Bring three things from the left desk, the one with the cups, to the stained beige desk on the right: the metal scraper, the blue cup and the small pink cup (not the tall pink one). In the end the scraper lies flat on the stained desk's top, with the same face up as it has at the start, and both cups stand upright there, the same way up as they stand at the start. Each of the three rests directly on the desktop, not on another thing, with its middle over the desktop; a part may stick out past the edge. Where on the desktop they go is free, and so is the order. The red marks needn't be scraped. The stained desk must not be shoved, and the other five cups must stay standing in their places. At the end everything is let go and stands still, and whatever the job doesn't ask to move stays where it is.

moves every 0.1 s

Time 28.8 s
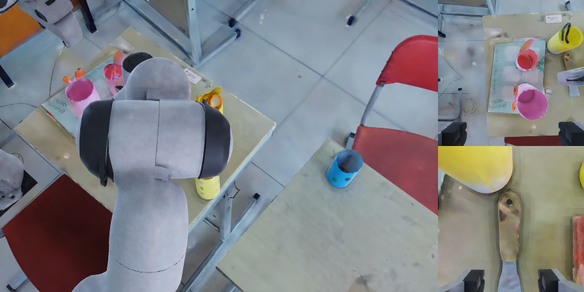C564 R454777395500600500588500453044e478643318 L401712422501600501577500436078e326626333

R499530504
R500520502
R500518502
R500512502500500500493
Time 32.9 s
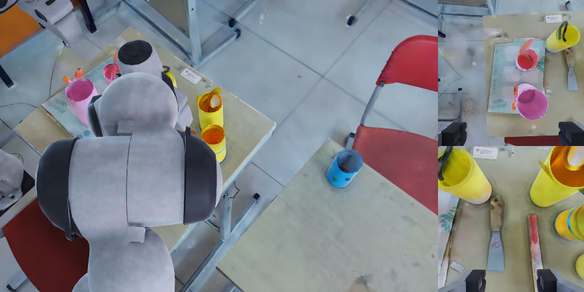C564 R461750388504600507585500448042e474626295 L401712422501600501577500436078e326626333

R494526523510506492500
R498515517507505494500
R495533524508505494500
R498546527507506495500
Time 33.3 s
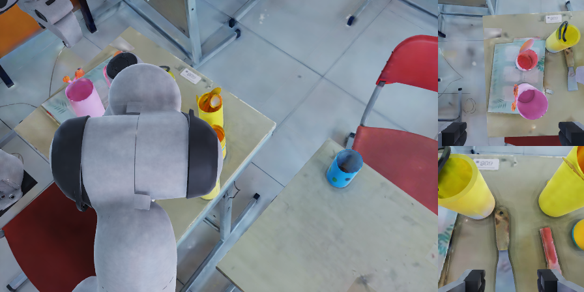C564 R459763397514597518581499441043e474634307 L401712422501600501577500436078e326626333

R503549528506504495500
R503544519502501498500
R506525510
R505516507
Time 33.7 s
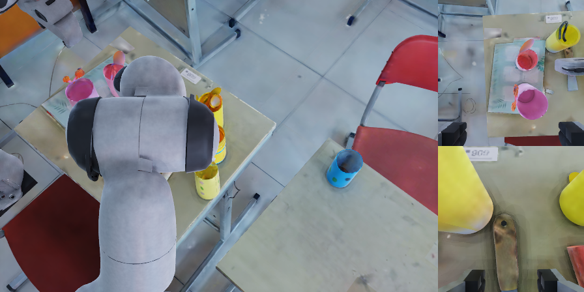C564 R461778403517596521579499439043e473645320 L401712422501600501577500436078e326626333

R500508503
R499503502
hold
R501499501
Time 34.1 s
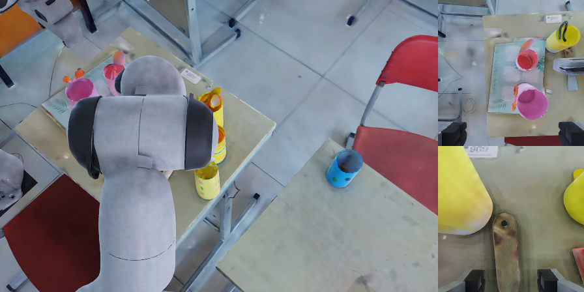C564 R461780404517596521579499439043e473647322 L401712422501600501577500436078e326626333

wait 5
R501502501
R501505502
R501507503
R501509503501500500500
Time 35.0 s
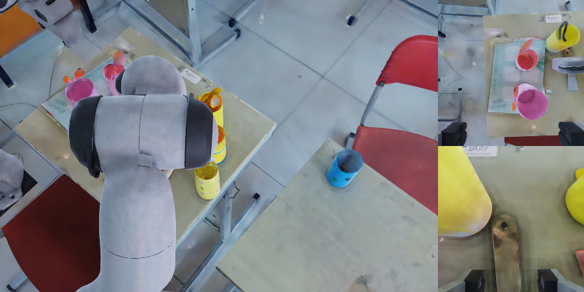C564 R462781404518596521579499439043e473648323 L401712422501600501577500436078e326626333

R501508503
R501507502
R500507503500499501500
R501507504
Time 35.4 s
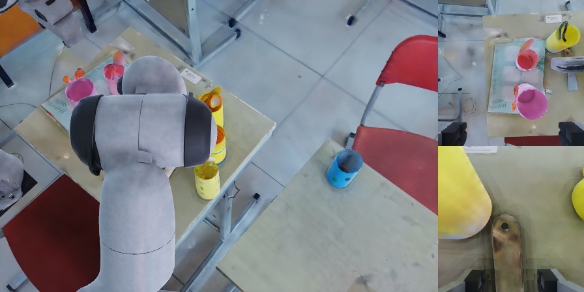C564 R462784405517596522580499439043e472650324 L401712422501600501577500436078e326626333

R501507503
R501505502
R500503501
R500503500
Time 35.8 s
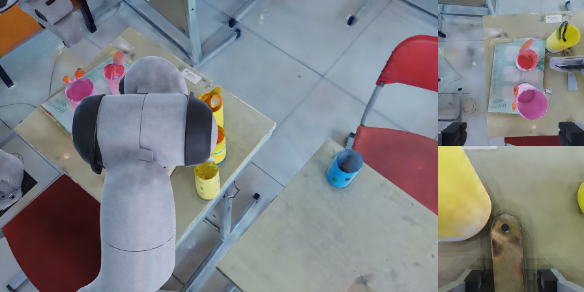C564 R462785406517596522580499440043e472651325 L401712422501600501577500436078e326626333

R500504500
R500504501
R500504501
R500504501
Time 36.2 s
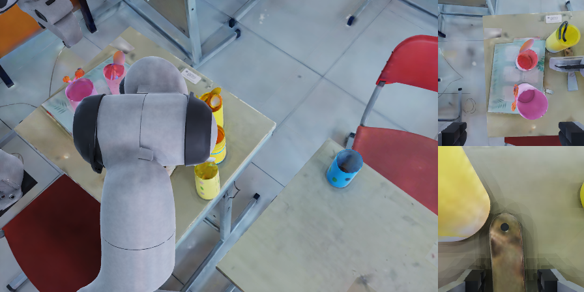C564 R462787406517596522580499440043e472652326 L401712422501600501577500436078e326626333

R500504500
R500503501
R500503501
R500504501
R500504500
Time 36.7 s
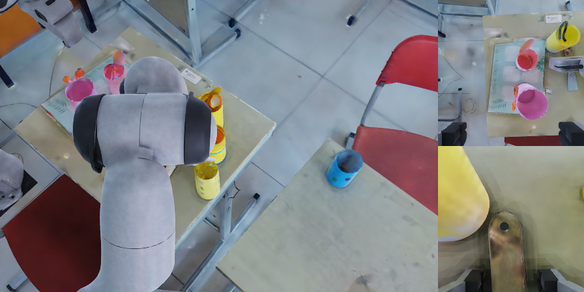C564 R462787406517596522580499440043e472652326 L401712422501600501577500436078e326626333

R500500500
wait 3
R500499500
R500498500
R500498500500500500493
R500499499500500500493
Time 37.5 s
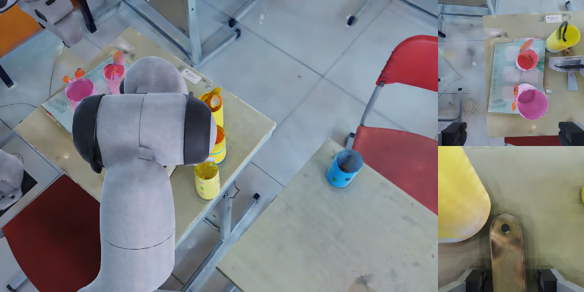C564 R462787406517596522580500440036e472652326 L401712422501600501577500436078e326626333

R500500499500500500486
R500500499500500500486
R500500499500500500486
R500500499500500500486
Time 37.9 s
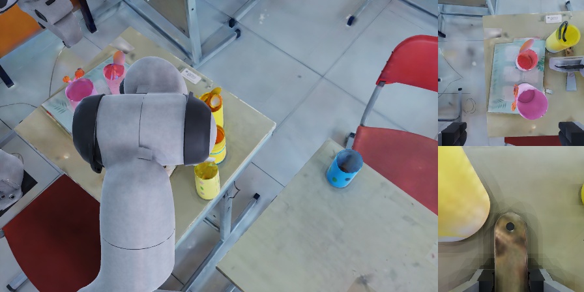C564 R462787406517596522580500440025e472652326 L401712422501600501577500436078e326626333

R500500500500500500493
R500500500500500500493
R500500500500500500493
hold
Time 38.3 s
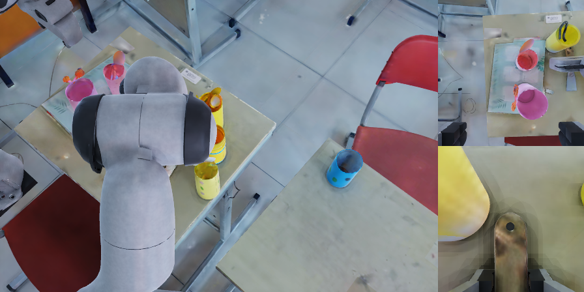C564 R462787406517596522580500440025e472652326 L401712422501600501577500436078e326626333

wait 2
R498487496
R497473492
R497450485
R499438481
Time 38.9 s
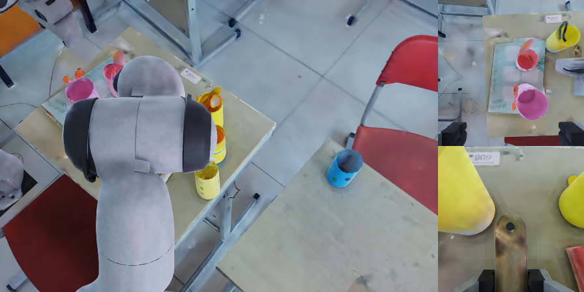C564 R461773402517596523580500440025e472642317 L401712422501600501577500436078e326626333

R506435477
R513438476
R523443475
R529445475
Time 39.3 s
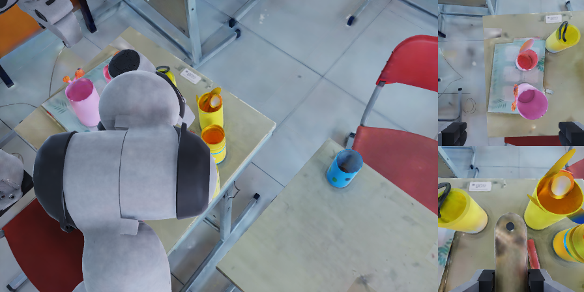C564 R468747393517596522580500440025e472627294 L401712422501600501577500436078e326626333

R537451473
R541456472
R548465471
R551470470
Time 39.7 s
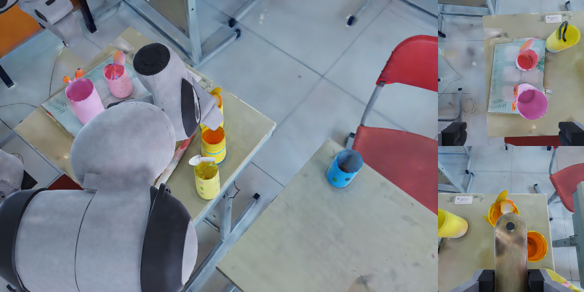C564 R486730381518596522580499439025e467620273 L401712422501600501577500436078e326626333

R555481469
R557487469
R558499469
R558505469
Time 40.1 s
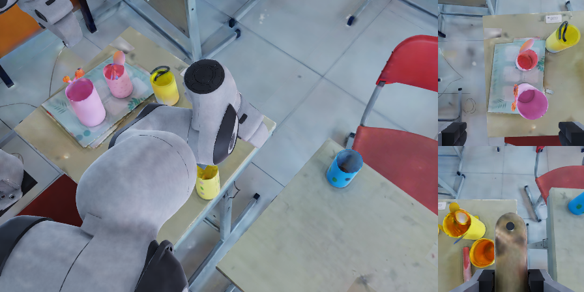C564 R510726367517596521579499439025e467619263 L401712422501600501577500436078e326626333

R556516470
R555521470
R552529473
R551534474
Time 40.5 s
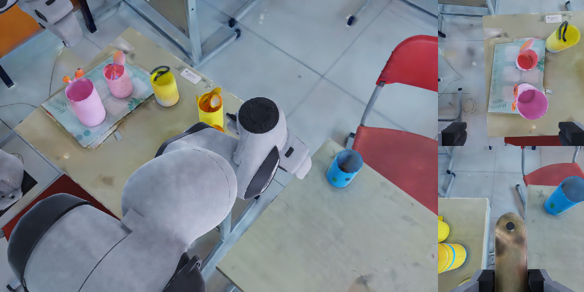C564 R530734355517596521580499439025e472619265 L401712422501600501577500436078e326626333

R548539476
R547541477
R545544479
R544546481
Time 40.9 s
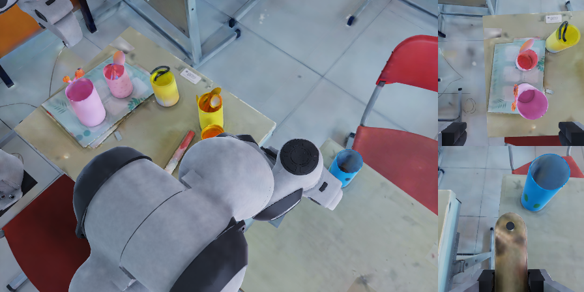C564 R551753343517596521580499439025e487624280 L401712422501600501577500436078e326626333

R542550482
R543552482
R541553484
R537550488
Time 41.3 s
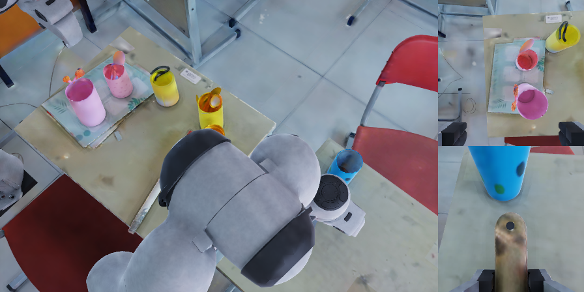C564 R567774334517596521580500440025e508636290 L401712422501600501577500436078e326626333

R526542493
R520534495
R509520500
R503514501
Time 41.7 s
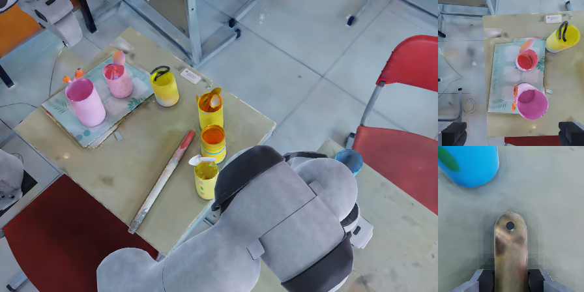C564 R574787331517596522580500440025e523647289 L401712422501600501577500436078e326626333

R499506502
R500502501
hold
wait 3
R500499500500500500516 L506510502
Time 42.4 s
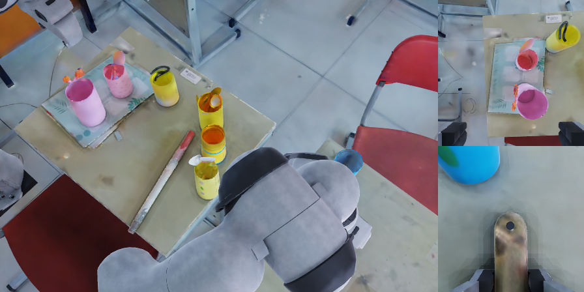C564 R574788332517596522580500440026e523647289 L401712422501600501577500436078e328625334

R500498500500500500516 L512519505501499499500
R498486497500500500513 L523537509503497498500
R495474493 L529545511504496497500
R506454490 L532550511505496497500
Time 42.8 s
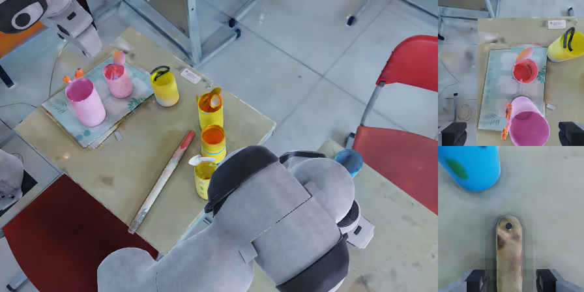C564 R574783330517596522580500440041e520644287 L409724425503600505579500439078e335621343

R518444491 L531549512505496496500
R536445494 L525542510504497497500
R543453494 L519537509503497498500
R551461494499500501537 L513523507502498499500
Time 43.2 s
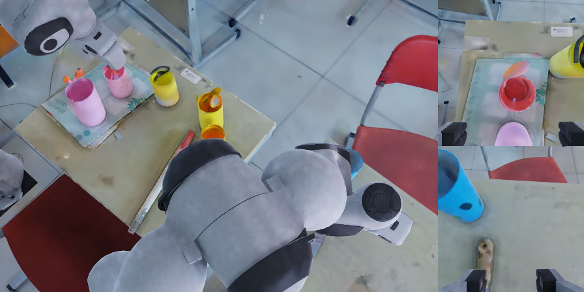C564 R589758327517596522580500440047e506632284 L420744429508599510582500443078e353619361

R552460497500500501537 L509516505
R546463499500500501524 L503506502
R540469498 L501502501
R527481498
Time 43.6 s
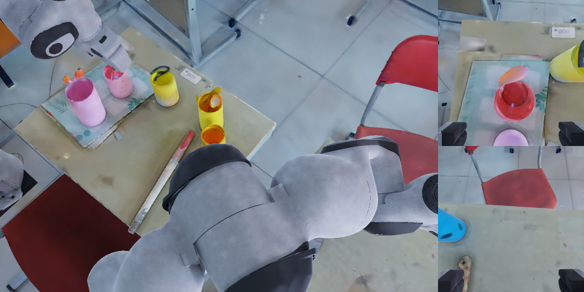C564 R607743325517596523580500440078e506631282 L421747429508599511582500443078e356619365

R519488499
R508497501
R503500501
hold
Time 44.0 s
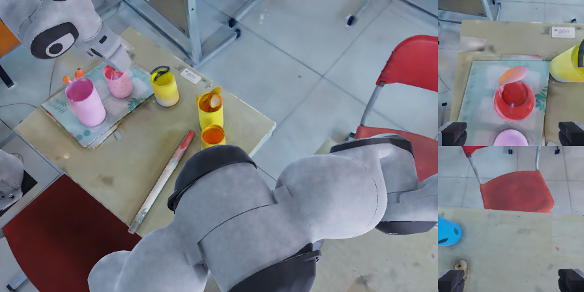C564 R610741325516596522580500440078e508632282 L421747429508599511582500443078e357619365

hold
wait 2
L502511502
L505523504
L507536506
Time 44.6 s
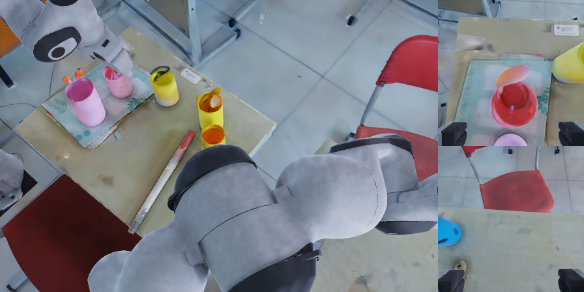C564 R610741325516596522580500440078e508632282 L422753430508599511582500443078e361621370

L508539507
L505532506
L503526505
L501519504
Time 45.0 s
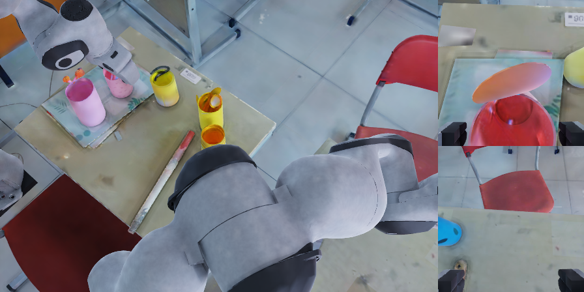C564 R610741325516596522580500440078e508632282 L424765432508599511582500443078e370625383

L502517503
L501509502501500500494
L500503501501500500494
L500499500501500500489
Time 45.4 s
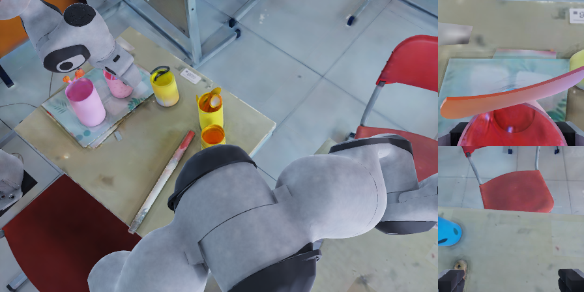C564 R610741325516596522580500440078e508632282 L425768433508599512582500443067e373627386

L499500500500500500489
L499501500500499500489
L499501500500499500489
L500501500500500500494
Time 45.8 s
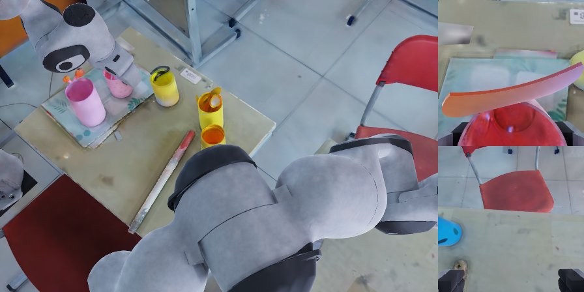C564 R610741325516596522580500440078e508632282 L425768433508599512583500444063e373627385

L500501499500500500494
L500501500500500500494
L500501500500500500504
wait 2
L500485500
L500469500
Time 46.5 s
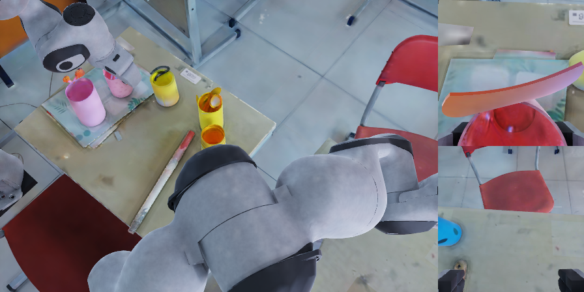C564 R610741325516596522580500440078e508632282 L425766433508599512583500444063e371626383

L512457479500502500500
L523458458500504500500
L533467440500505500500
L531470443500505500500
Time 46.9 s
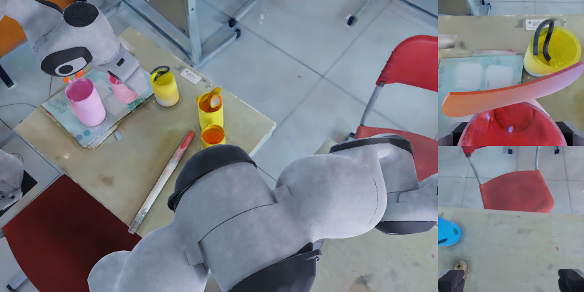C564 R610741325516596522580500440078e508632282 L435750415509599512579500438063e361620366

L528471444500505501500
L528472442500506500500
L528474440500507500500
L527475441500507500500
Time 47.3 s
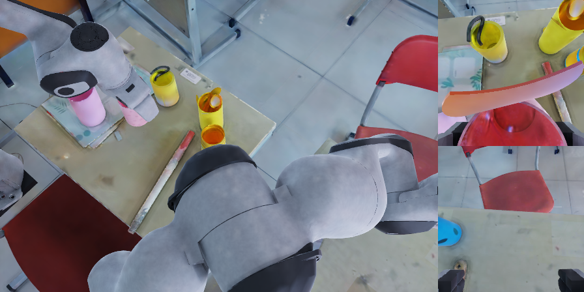C564 R610741325516596522580500440078e508632282 L446740390510599511572500431063e354619354

L526477440499508501500
L526477439500508501500
L525480438500508500500
L526483438500508500500
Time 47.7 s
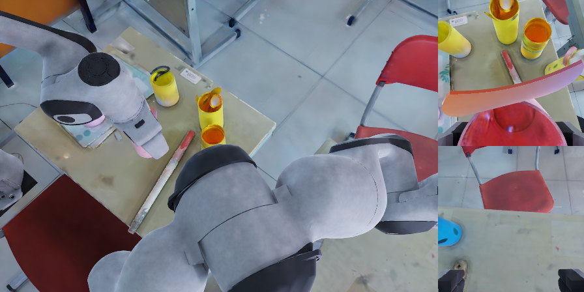C564 R610741325516596522580500440078e508632282 L456731363512599509562500422063e352619350

L526487437500509501500
L528490437500509501500
L530496438501508500500
L531501440501508500500
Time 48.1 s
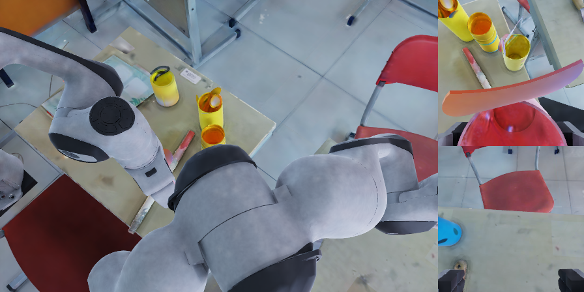C564 R610741325516596522580500440078e508632282 L467729336513599507551499414063e361620351

L536512444501508501500
L541518448500508501500
L549529460500508500500
L553534469501507500500
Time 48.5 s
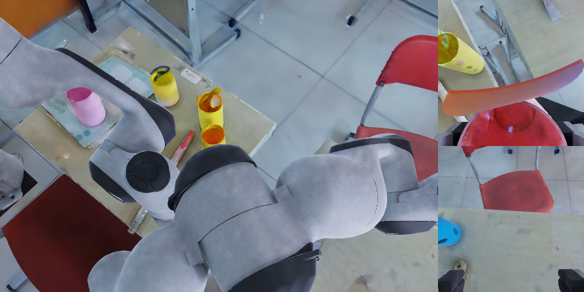C564 R610741325516596522580500440078e508632282 L483739315512599504540499408063e386628358

L557537481502507500500
L559536487502507499500
L561534495501506499500
L562535499501505500500
